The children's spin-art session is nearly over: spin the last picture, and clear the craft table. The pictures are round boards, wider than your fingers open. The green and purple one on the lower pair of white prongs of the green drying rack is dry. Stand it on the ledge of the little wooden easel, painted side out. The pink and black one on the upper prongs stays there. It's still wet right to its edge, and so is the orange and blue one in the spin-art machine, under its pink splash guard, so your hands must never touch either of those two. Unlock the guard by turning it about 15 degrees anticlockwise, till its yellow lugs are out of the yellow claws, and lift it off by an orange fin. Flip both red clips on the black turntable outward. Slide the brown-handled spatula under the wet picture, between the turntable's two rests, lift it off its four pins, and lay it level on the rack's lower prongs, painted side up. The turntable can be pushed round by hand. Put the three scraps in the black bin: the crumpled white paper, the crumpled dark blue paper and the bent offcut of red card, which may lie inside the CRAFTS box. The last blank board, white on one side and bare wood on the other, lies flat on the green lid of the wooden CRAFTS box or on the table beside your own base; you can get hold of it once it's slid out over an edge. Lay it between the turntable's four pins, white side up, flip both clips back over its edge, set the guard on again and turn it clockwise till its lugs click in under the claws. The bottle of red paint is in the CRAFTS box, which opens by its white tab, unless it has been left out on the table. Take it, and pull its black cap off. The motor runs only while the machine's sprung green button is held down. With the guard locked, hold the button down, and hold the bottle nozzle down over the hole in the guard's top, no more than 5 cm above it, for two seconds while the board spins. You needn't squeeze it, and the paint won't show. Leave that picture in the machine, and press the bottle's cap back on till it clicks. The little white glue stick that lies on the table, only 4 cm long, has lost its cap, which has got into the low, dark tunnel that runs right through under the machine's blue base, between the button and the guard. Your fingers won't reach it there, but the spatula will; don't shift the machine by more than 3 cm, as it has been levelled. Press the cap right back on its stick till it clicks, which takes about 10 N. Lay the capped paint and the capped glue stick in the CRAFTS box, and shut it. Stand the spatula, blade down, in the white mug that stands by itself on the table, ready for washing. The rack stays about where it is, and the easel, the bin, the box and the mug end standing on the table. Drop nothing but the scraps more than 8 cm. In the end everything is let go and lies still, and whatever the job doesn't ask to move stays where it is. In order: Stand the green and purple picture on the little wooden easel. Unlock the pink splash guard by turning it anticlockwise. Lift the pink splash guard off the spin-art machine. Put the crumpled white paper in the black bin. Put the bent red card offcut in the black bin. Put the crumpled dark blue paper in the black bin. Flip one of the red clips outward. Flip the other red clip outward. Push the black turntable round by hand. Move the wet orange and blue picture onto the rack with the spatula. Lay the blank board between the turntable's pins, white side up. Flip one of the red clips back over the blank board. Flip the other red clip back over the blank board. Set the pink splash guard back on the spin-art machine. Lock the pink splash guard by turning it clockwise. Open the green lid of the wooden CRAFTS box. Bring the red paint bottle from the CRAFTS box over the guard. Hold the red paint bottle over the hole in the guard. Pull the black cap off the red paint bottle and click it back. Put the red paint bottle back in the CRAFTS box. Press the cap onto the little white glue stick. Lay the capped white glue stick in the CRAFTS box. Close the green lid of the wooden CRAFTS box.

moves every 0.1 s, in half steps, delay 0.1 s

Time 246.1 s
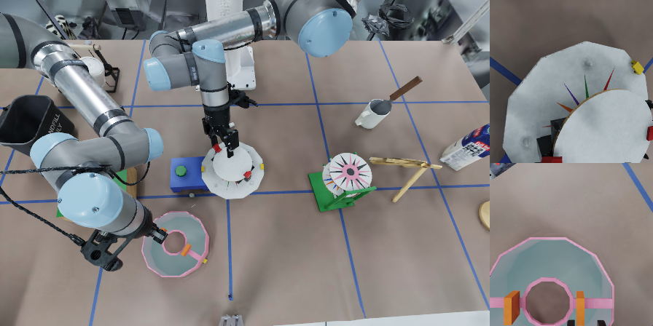C565 R445668276500600500413500550024 L489673339509590457568463437076

L508496492
L506498494
L502486498
L500476500
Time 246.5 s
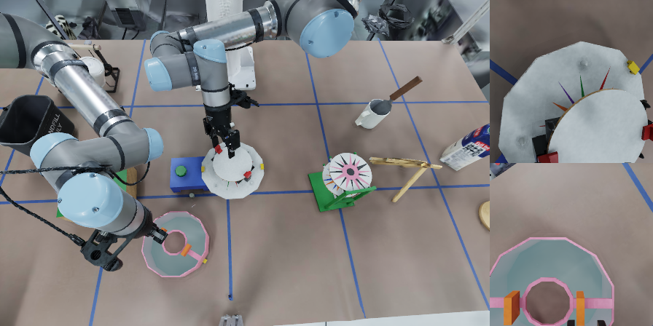C565 R445668276500600500413500550024 L489673338509590457568463437076

L498464500
L498458502
L496454504
L494450504
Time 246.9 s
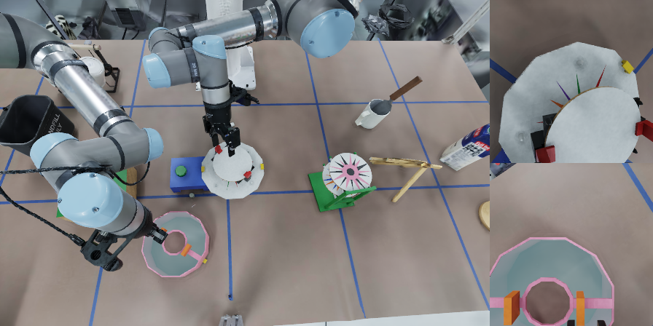C565 R445668276500600500413500550024 L489669338509590457568463437076

L494448504
L492450504
L492462502
L494474502
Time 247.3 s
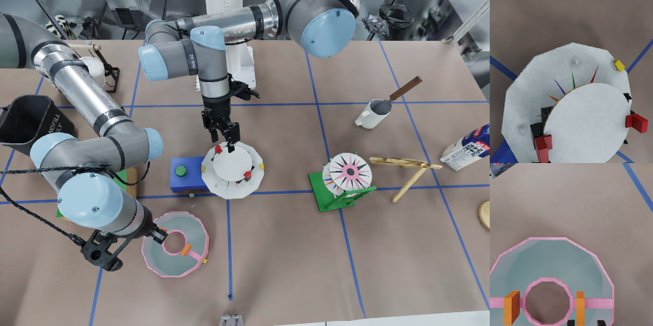C565 R445668276500600500413500550024 L489664339509590457568463437076

L496484500
L496490500
L496492498
L496494498
